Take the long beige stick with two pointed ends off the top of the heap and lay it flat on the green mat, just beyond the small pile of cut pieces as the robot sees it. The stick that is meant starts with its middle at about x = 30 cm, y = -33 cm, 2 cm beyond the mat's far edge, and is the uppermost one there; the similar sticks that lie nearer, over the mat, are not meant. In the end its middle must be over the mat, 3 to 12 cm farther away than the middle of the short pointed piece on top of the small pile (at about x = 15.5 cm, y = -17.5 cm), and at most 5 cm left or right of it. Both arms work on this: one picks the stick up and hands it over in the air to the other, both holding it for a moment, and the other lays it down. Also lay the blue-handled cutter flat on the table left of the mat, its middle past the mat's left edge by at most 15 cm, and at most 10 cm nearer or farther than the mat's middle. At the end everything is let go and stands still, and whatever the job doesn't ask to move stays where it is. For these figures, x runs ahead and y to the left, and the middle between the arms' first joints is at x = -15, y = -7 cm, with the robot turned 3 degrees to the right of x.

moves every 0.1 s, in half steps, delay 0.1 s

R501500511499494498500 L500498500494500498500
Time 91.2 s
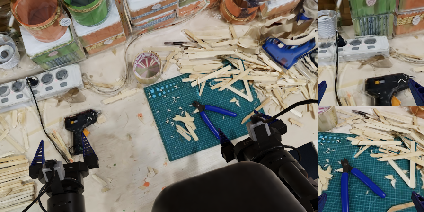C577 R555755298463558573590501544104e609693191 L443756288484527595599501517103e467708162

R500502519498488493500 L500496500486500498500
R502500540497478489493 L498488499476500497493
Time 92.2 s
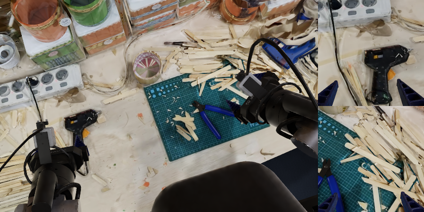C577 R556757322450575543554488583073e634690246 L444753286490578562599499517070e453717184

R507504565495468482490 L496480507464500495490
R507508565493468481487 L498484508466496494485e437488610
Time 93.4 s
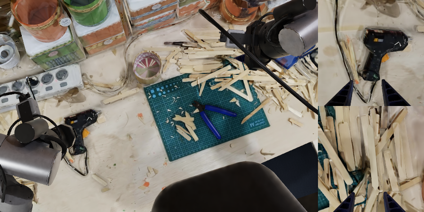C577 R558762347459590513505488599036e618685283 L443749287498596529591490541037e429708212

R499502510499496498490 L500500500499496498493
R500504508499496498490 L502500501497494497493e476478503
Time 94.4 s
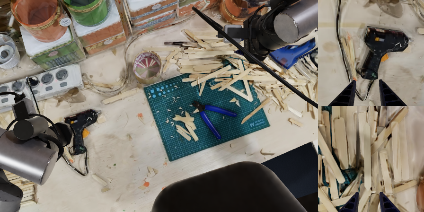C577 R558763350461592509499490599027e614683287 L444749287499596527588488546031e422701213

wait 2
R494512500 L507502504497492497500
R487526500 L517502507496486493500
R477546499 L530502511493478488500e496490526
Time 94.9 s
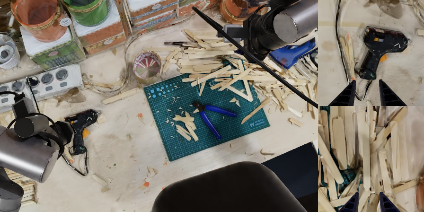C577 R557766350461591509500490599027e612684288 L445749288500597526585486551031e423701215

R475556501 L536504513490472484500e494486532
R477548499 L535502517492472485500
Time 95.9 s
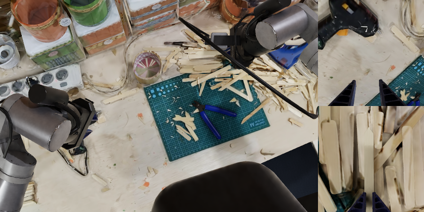C577 R552777351461592509499490599010e606688289 L465751296519597515537479590031e427700229

R499476498500498500491 L539504516492470485500
R486460483498494501491 L537502516492470485500e504496514
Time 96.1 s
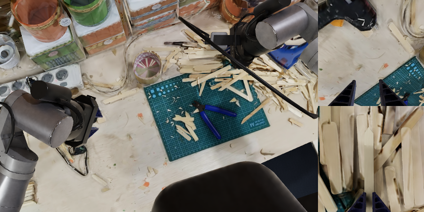C577 R552775351461592509499490599010e607687289 L469752297523596514526480595031e427700230

R467448471497490503491 L532500518492472485500e496490513
R468458475499490502491e515474507 L520504510495482490500
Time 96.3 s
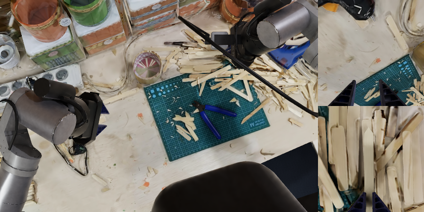C577 R549770348460592506496491600010e608685290 L472751299527595514514482597031e428700231

R466470469498488501491e508478507 L522504509495484490500
R460476454496484501490 L526502510493480489500
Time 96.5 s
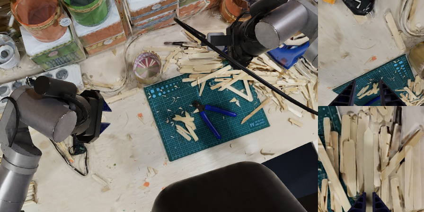C577 R546767345460591505492492599010e609683290 L475752300529595514508483598031e429700232

R451476449495482503491 L526502510493480489500e500496506
R451484449495482503491 L526500512495480488500e496494505
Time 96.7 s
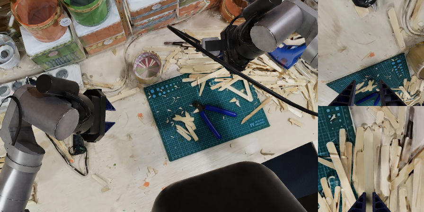C577 R541764340459591500486493599010e609682291 L478752301533594514500486599031e429701232

R447494446495482503491 L522504511495480490500
R444498443495482503491 L526504510495480490500
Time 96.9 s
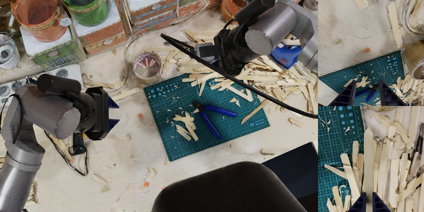C577 R536764335458591496480495598010e608682291 L480752302535593514492488599031e430701233

R467498465496488501491 L515502505496488493500
R466498467496488501491 L513502506496488493500
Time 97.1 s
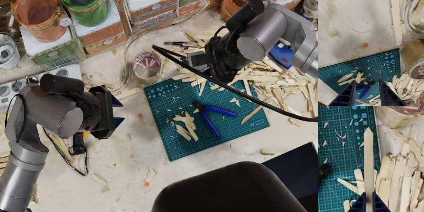C577 R532763331458590493475496597010e607683292 L482752303537592515487489599031e431701233

R457498455495486503490 L520502510495482490500
R445498441494482505490 L528504511495480490500
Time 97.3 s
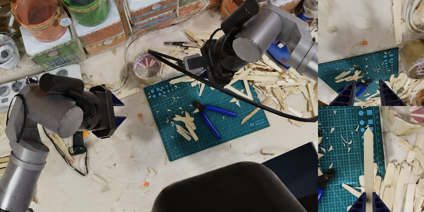C577 R528763327458590489471498596010e605684292 L484752304539591515480492598031e432702233

R467498465498488501490 L515502507497488495500
R471498470498490501490 L522504509495484490500e506506500
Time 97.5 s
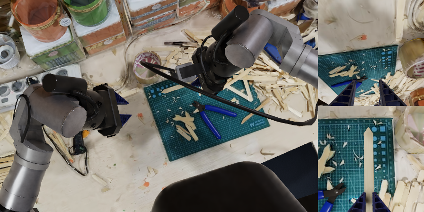C577 R524763322457589486466499594010e603685293 L486752305540590516475494597031e433703233

R467498465496488501490 L535504517492474485500e516512501
R473500471498490501490 L550512515495482490500
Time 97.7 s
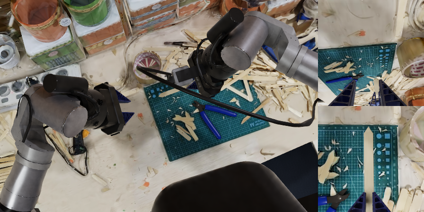C577 R522763320458589483463500593010e602685293 L490753306543588517466498594031e435704234

R488498490 L548516515497492495500
L542516513
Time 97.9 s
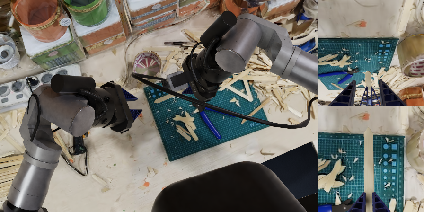C577 R520763318458589483462500592010e601686293 L495754308545588518463500593031e437706235

L531510514500498500500
L522506509
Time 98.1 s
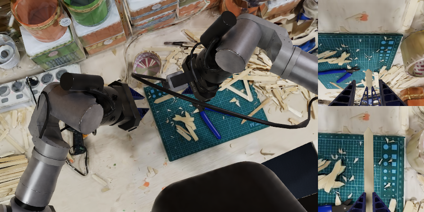C577 R520763318458589483462500592010e601686293 L498755309545588518462500593031e440706236

Re503490505 L519506508
Re502488507 L517506507
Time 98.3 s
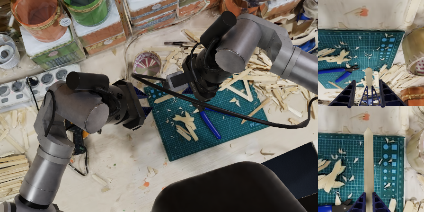C577 R520763318458589483461500592010e601685294 L500756310545588518462500592031e441707237

L515506505
L513504506
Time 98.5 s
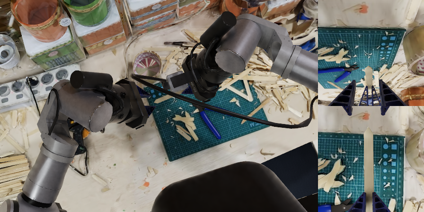C577 R520763318458589483461500592010e601684294 L501757310545588518462500593031e442707238

L511504505
L511504505
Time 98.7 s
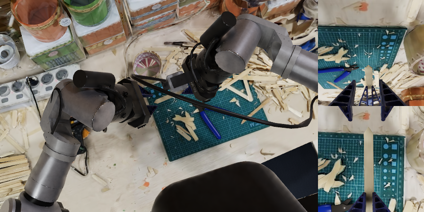C577 R520763318458589483461500592010e601684294 L503757311545588518462500593031e443707238

L511504504
L511504504
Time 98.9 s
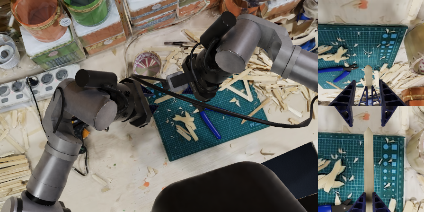C577 R520763318458589483461500592010e601684294 L504757311545588518462500592031e444707239

L508502502
hold
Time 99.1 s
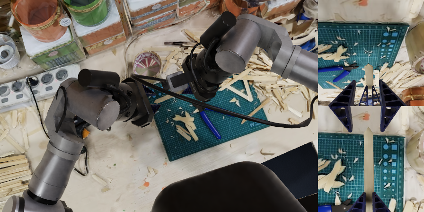C577 R520763318458589483461500592010e601684294 L504758312545588518462500592031e444707239

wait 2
L505508504
L508514507
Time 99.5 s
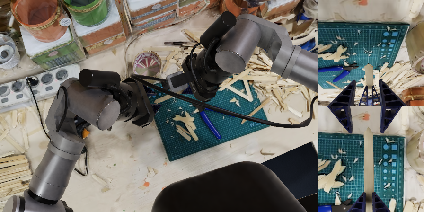C577 R520763318458589483461500592010e601684294 L505758312545588519462500592031e445707239

L509516505
L507514504
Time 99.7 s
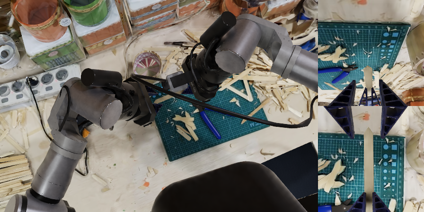C577 R520763318458589483461500592010e601684294 L506760313545588518462500592031e446707239

L505510504
L503508503500500500495
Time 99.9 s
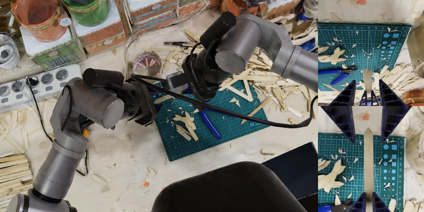C577 R520763318458589483461500592010e601684294 L506761313545588518462500592031e446707240

L505510504500500500495
L508514502
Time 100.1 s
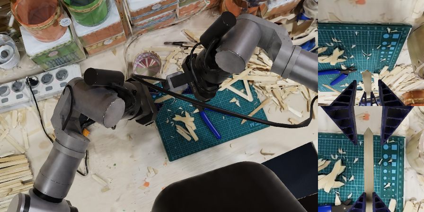C577 R520763318458589483461500592010e601684294 L507762313545588518462500592027e447708240

L506508502
L500504500500500500474e491494501
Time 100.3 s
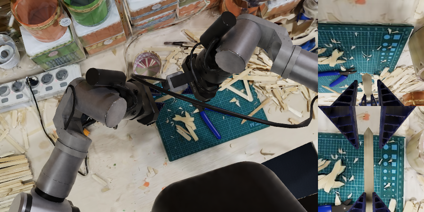C577 R520763318458589483461500592010e601684294 L507763313545588518462500592026e447708240

L500500500500500500474e491494501
L496502499500500500487
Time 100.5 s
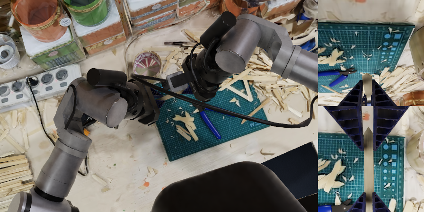C577 R520763318458589483461500592010e601684294 L508763313545587518462500592010e447707240

L498500499500500500491
L498500499500500500491
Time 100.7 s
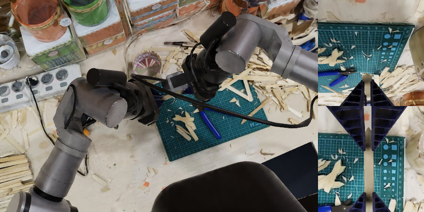C577 R520763318458589483461500592010e601684294 L508763313545587518462500592010e446707240

L498500499500500500491
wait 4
R502500501500500500522
R502500501500500500522
R500502500500500500517
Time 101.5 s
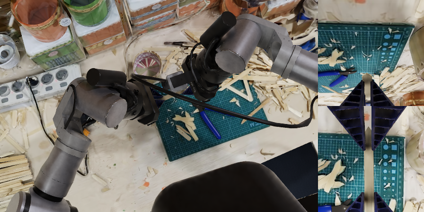C577 R520763318458589483462500592028e601684294 L507763313545587519462500592010e446707240

R501502498
hold
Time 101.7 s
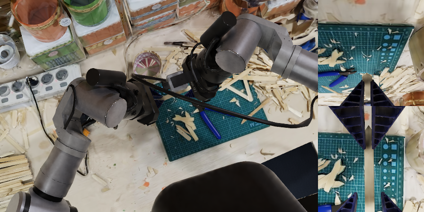C577 R520763318458589483461500592031e601684294 L507763313545587519462500592010e446707240

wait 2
R517494499499508498500 L500506500
R534488498499516496500 L500512500499500502491
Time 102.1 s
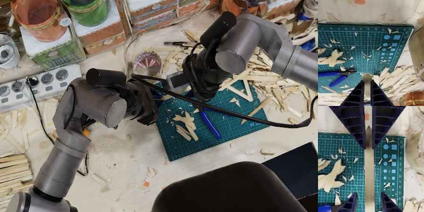C577 R521762318458589483464500593031e603683294 L507763313545587519462500592010e446707240

R549490492502526494500 L501522498
R554494481500532492500 L501530498499500504491
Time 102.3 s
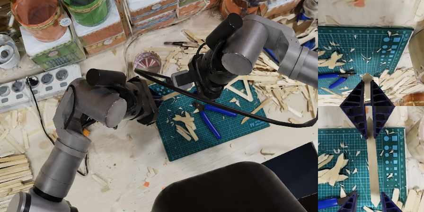C577 R526761318459590488473501596031e607682292 L507765314544588519462500592010e447707240

R554500475500534492500 L499534498
R549504475502534492500 L501532498497500503491
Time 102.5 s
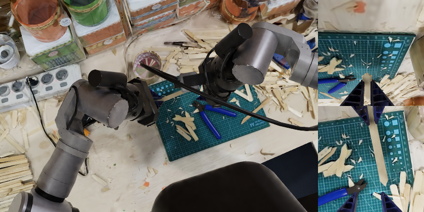C577 R532761316461592493486501599031e613680289 L507768313543588518462500592010e447708240

R551506472500534492500 L501532496
R546504474500530494500 L501528498499500504491
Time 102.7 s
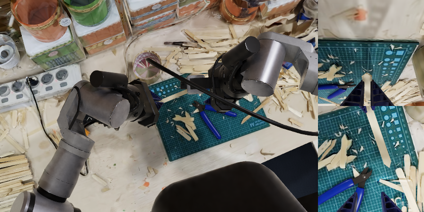C577 R538762313463593499499501600031e618679287 L507771313542589517462500592010e448708240

R528502483499518496500 L500520500e496494507
R522504488499516496500 L502516499e494492506
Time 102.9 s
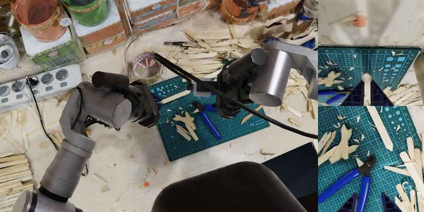C577 R541762311465594501507502600031e620678285 L508773313542589517462500592010e448708240

R524502491501518496500 L498514501
R525504487501516496500 L500514500499500502491
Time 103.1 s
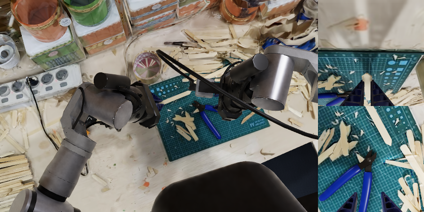C577 R544762310466594504514501599031e622677283 L507774313541589517462500592010e448708241

R518502489501512496500 L500512500
R515502492501510498500 L502508501
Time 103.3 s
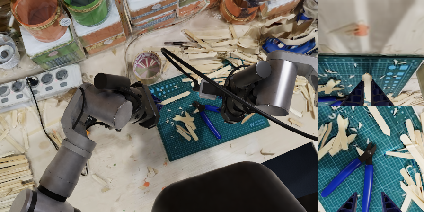C577 R545763309468594506519501598031e623677282 L507776313541590517461500592010e448708241

R514502496501508498500 L500506500
R512502495501508498500 L502508501
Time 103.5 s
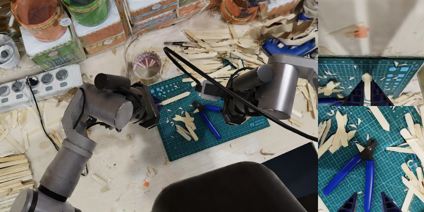C577 R547763309468595507522500598031e624677282 L507776313541590517461500592010e448708241

R510500495501508498500 L502508501
R512500495499508498500 L500508500e496492507
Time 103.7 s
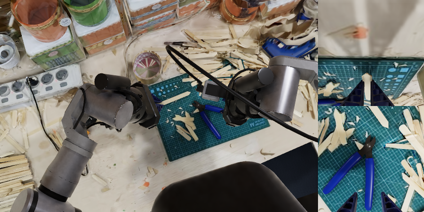C577 R548763308469595508525500597031e625677281 L507777313541590517461500592010e448708241

R511500497499506498500 L500506500e493492508
R507500498 L498504501
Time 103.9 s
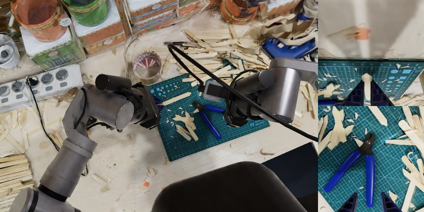C577 R549763308470595508527500596031e625676281 L507777313541590517462500592010e448707241

hold
hold
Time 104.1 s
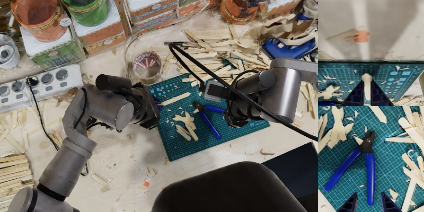C577 R549763308470595508527501596031e625676281 L507778313541590517462500592010e448707241

hold
R497514503 L499500502499500502517
R493528504 L500500500499500502517
